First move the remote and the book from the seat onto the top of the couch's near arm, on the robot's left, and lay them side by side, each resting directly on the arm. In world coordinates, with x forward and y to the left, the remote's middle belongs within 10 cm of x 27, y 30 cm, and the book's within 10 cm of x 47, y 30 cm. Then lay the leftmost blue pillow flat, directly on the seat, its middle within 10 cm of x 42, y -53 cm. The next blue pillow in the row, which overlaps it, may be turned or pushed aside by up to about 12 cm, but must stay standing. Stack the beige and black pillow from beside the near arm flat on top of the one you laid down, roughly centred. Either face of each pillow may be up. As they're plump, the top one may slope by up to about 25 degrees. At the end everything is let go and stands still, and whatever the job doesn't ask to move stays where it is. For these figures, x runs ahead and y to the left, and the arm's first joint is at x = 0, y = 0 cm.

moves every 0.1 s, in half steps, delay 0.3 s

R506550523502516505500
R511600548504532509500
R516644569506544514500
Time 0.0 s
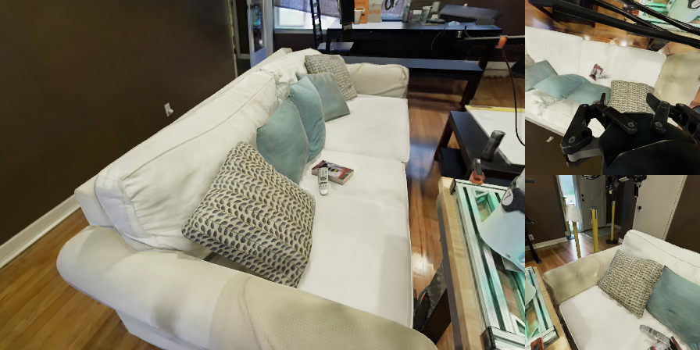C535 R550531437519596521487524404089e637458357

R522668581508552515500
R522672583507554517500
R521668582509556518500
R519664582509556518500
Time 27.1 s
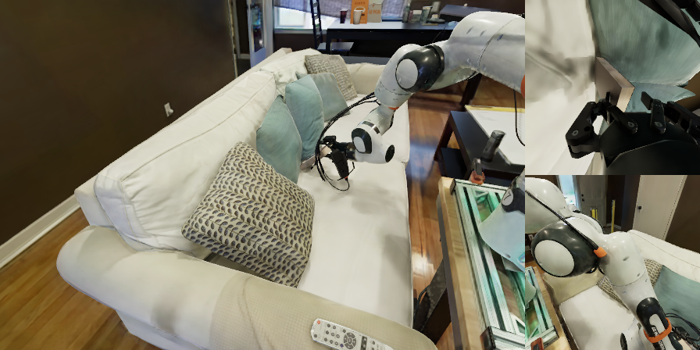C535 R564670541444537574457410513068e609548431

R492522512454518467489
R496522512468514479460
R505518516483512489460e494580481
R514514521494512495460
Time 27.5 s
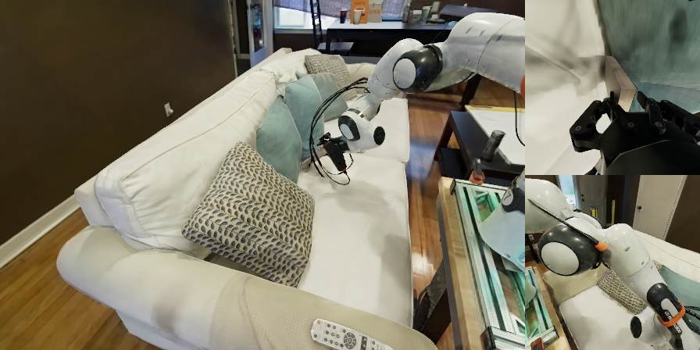C535 R563672541458562566443425534047e607551430

R516510517498508499463
R508500520501506503468
R500492522504504506470
R500492522504504506470
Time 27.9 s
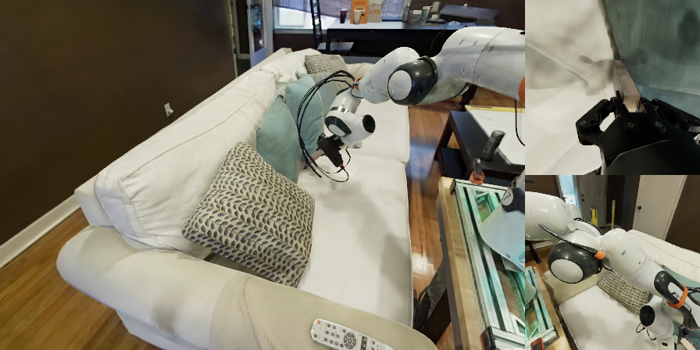C535 R564675541465570562439433542030e605557428

R500490522504504506470
R501490521504504506490
R501490521504504506490
R501490521504504506490
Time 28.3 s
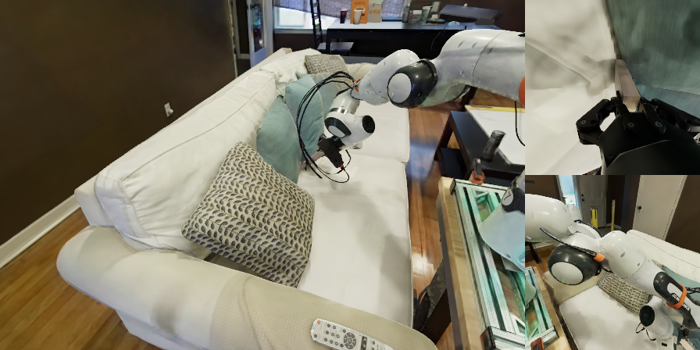C535 R564675541466570562440433543030e605557428

R501490521504504506490
R501490521504504506490
R501490521504504506490
R501490521504504506490
R501490521504504506490
R501490521504504506490
R501490521504504506490
R501490521504504506490
R501490521504504506490
R521450506504504506490
R545410491504504506490
R562372471
R574338452
R565326408499480506490
R552342351495460506490e568220477
R534388279487442507490e578240457
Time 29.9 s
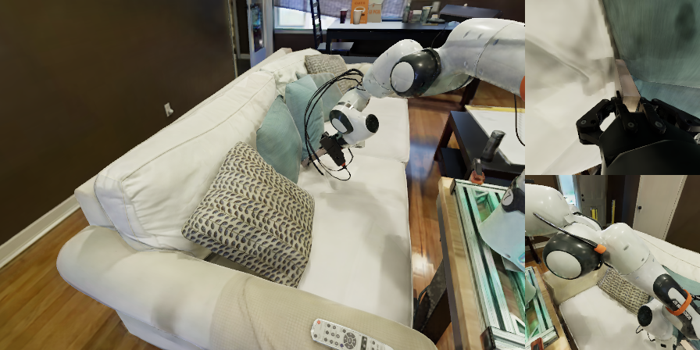C535 R568665543465567566442429541030e608545430

R515432216482428509490
R500456176476422512490
R490454160475418514490
R485448160477420515490
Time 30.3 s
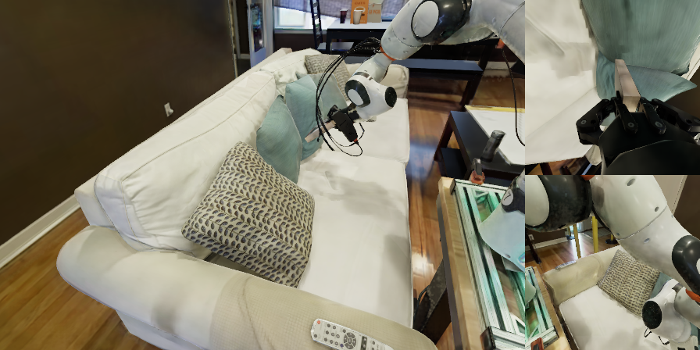C535 R571637542453559565438425523030e615517429

R482438176478422516490e546348407
R467420213485426517490e530370410
R456398257491430518490
R447396284492438516490
